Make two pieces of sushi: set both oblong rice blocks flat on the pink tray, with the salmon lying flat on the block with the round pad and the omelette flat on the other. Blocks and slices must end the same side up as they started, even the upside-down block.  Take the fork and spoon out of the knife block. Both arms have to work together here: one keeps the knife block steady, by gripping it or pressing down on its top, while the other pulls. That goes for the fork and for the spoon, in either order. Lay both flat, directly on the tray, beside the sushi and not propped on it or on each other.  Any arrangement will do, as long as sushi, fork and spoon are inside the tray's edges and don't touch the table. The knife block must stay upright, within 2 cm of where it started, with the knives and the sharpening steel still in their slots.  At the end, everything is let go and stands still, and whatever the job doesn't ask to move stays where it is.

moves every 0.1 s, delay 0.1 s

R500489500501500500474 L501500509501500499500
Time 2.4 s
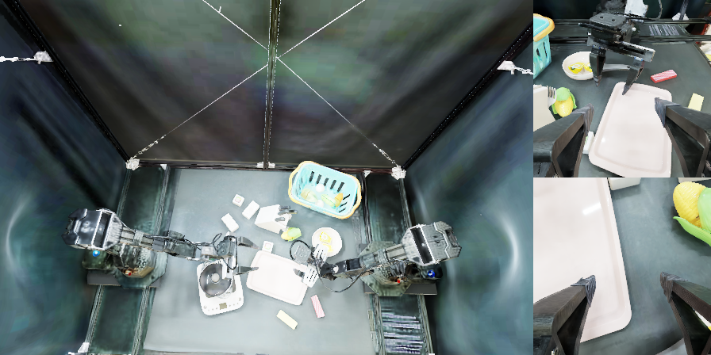C565 R537806306449581529545496589063 L500771301596526497499495400062

R500479500501500500474 L502499518501501497500
R497463500500500502486 L503500535502501496500
R495453500498501502500 L503501545503502496500
R494456509496501502500 L503502551502504497500
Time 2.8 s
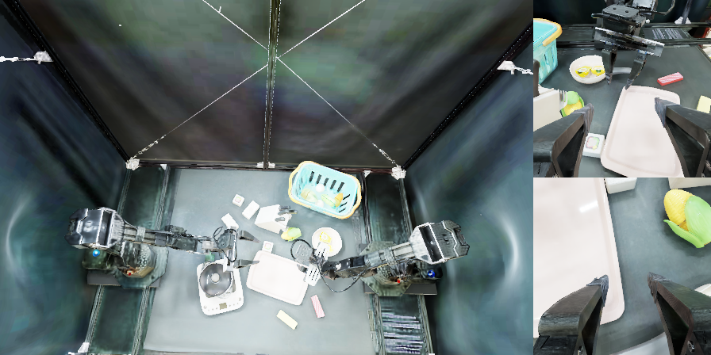C565 R538799307451582530543493590038 L500771308597524497498496400062

R495464519495500501500 L505499552502507496500
R495468529495500502500 L506497552502510497500
R494467533495499503500 L506496552502511498500
R492467533496497506500 L506497551503513501500
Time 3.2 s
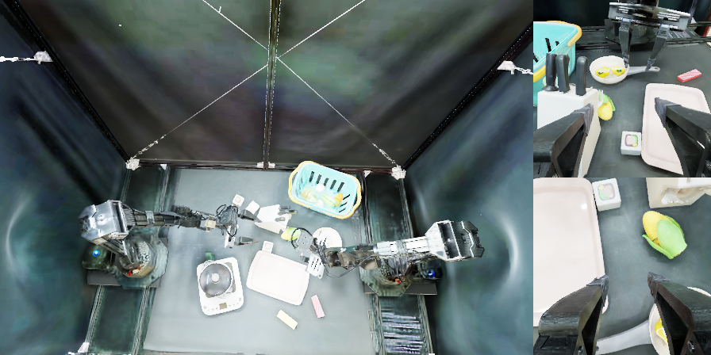C565 R538788316452584525540495592038 L501773330597522488488496401062

R491466533497496508500 L505497549504514502500
R491469529499496509500 L504497541505513503500
R492471525499497509500 L504497532506512503500
R492476518500498508500 L504496522505509502500
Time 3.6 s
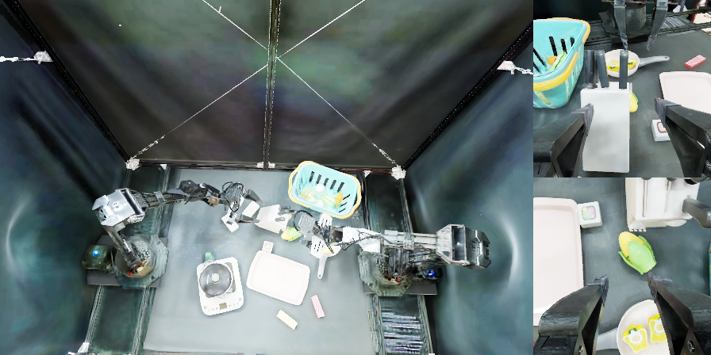C565 R538780327446582521533498594038 L501773345593527474474499404062

R492480513500499507500 L503496515504506501500
R492484507500500506500 L503494508502503500500
R492487503500500505500 L503494506
R492488502501500504500 L503494504
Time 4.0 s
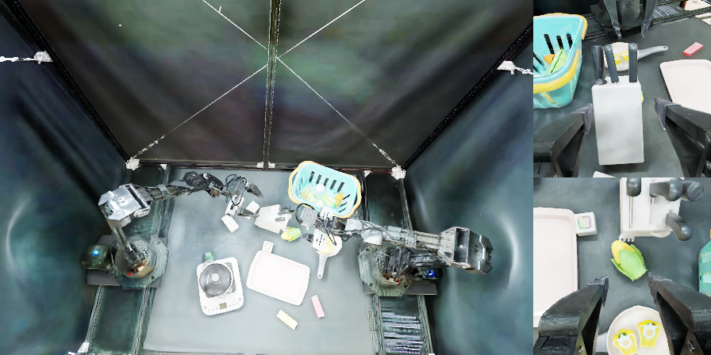C565 R538778329444580520533500595038 L502774348590530470468500405062

R493489502501500503500 L503494503
R493489502501500503500 L503493504
R493490502501500504500 L503493504
R495492501 L502495503
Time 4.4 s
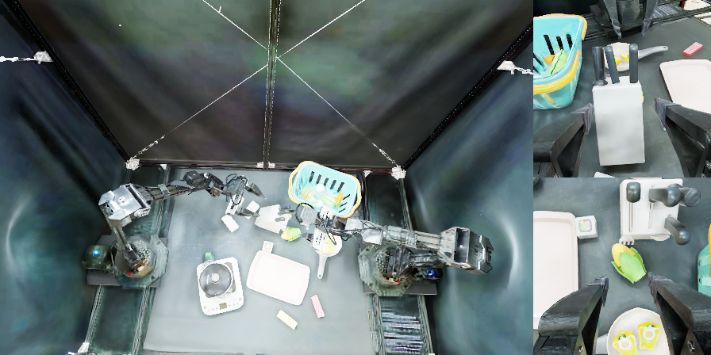C565 R537777330442579520532500595038 L502773348590530469468501405062

R497495500 L502496503
R498498501 L501497501
hold
hold
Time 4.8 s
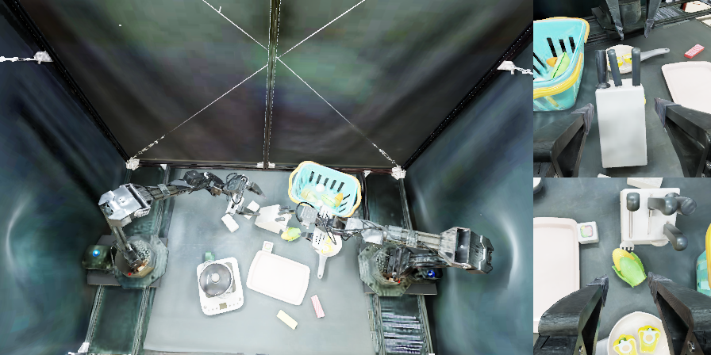C565 R536775330441578520532500595038 L502772348591529470468501405062

hold
hold
R496509501 L510501497501500500460
R492517503500501501500 L520504495500500500460
R490526505500501502500 L531507491500500500460
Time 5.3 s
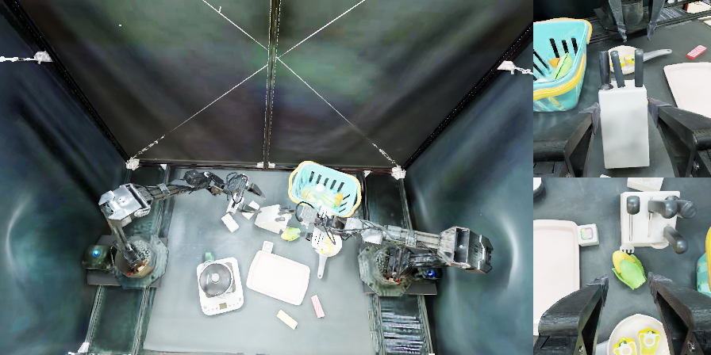C565 R534776330440577521533500595038 L504772349591529471469502405039

R491532506500501502500 L537509486500501500477
R493532505 L531509488500501501490
R494528505 L523510491
R496524503 L513511495
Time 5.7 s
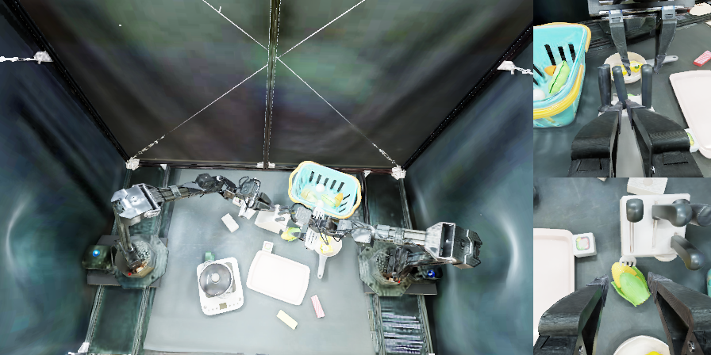C565 R529785333437575522533501594038 L515775346591529470469501405001

R497522503 L507514497
R497518503 L502515498500500500505
R496517504 L501516497501501500505
R495515504 L498518495
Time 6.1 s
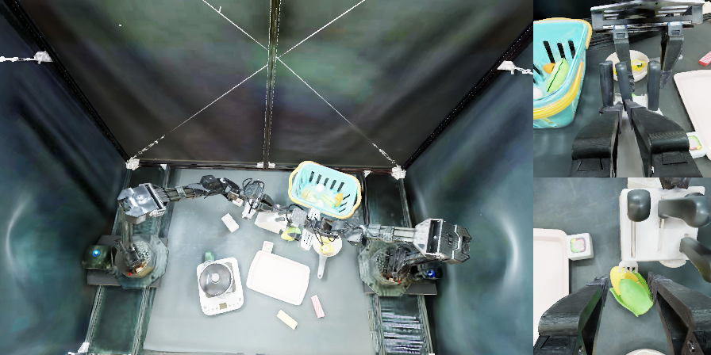C565 R527790333438575521533501594038 L517778347591529471470501405001

R493513504 L495520494
R492512504 L493525493
R493512504 L491530493499501503500
R493510504 L490532492499501504500
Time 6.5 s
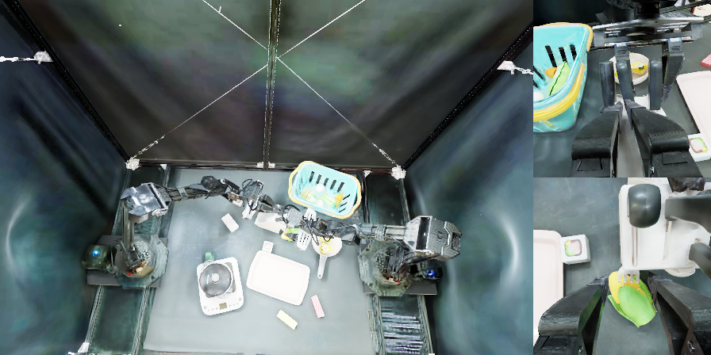C565 R524795335438576521533500594038 L517778347593524471470504405002

R494509503 L490536492499501505500
R496506502 L490536492500501506500
R499504501 L490536491499502508500
R501502501 L490536491499502509500
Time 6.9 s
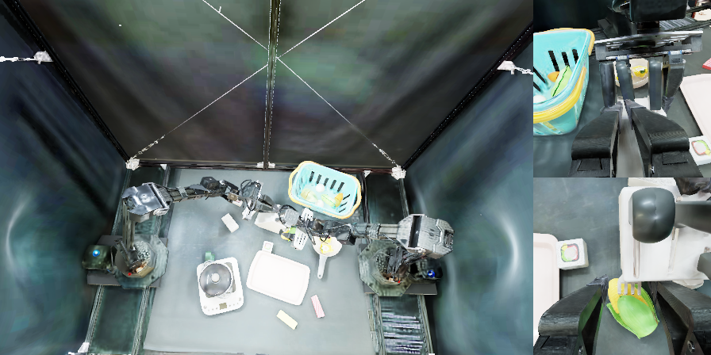C565 R522797335438576521533500594038 L517778347593522472470505405002

L490536491499502509500
L490536490499502508500
L490536491499502509500
L490536491499502509500
R501501500 L490536490499502509500
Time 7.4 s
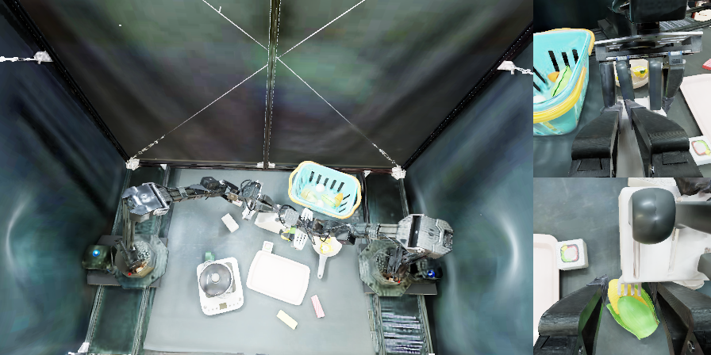C565 R522797335438576522533500594038 L517778347594521472470505405002

L490536490499502509500
L490536491499502509500
R502501500500500501477 L490536491499502509500
R502502500500500501477 L490536490499502509500
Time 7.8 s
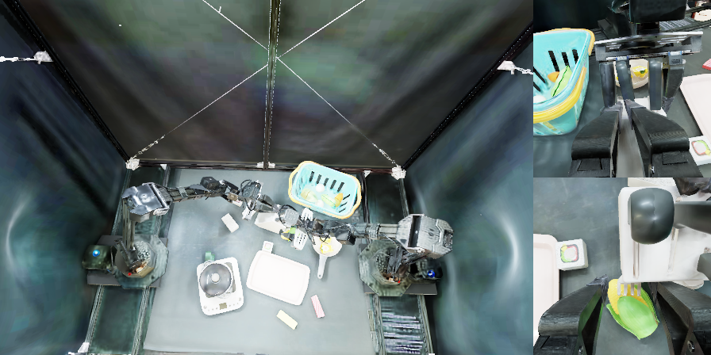C565 R522797335438575522534501594027 L517778347594521472470505405002

R503503500500500500488 L490536491499502509500
R504503500500500499494 L490536491499502509500
R503503499500500499494 L490536491499502509500
R503503499500500499494 L490536490499502509500
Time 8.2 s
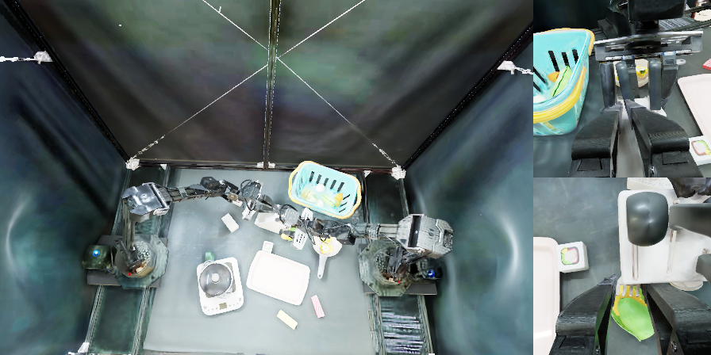C565 R522797336437575522534501594021 L517778347594521472470505405002

R506499498501499499504 L490536491499502509500
R508496497 L490536490499502509500
R509494497 L490536491499501509500
R509491497 L490536491499502509500
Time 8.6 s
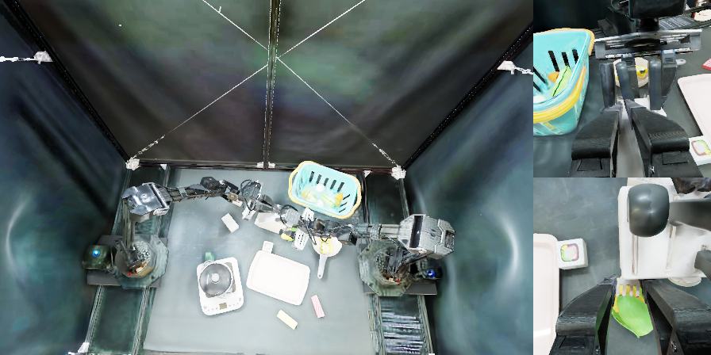C565 R523796335438575522533500594021 L517778347594521472470505405002

R509491497 L490536492499502509500
R506494498 L490536492499502509500
R506494497 L490537491499502509500
R507493497 L490536490499502509500
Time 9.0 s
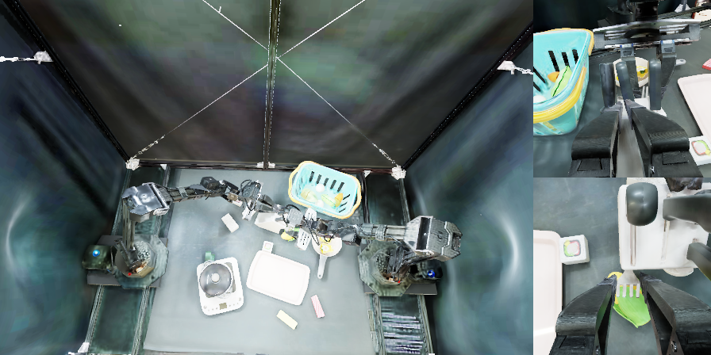C565 R525794335438575522533500594021 L517778347594521472470505405002

R508491496 L490536491499502509500
R509491496 L490536491499502509500
R508490496 L490536490499502509500
R508491496 L490536491499502509500
